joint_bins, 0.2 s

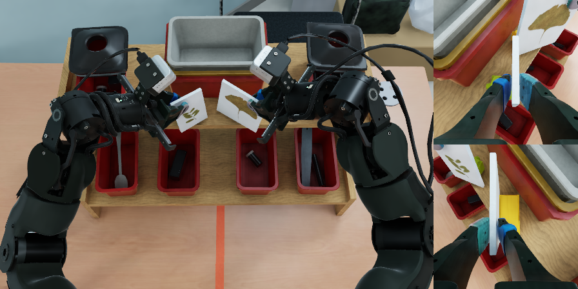R joints 73 33 -40 77 78 24 -77, 412 -68 401, 40 62 -68, 84 -54 0, 5. L joints -62 -34 32 83 -73 -25 71, 412 61 395, 46 -69 -56, -83 -55 0, 5. Camera 25 -3 1019, 45 0 -90, 0 -100 0

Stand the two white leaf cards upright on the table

128 128 128 128 128 128 128 0 127 128 128 128 128 128 128 0
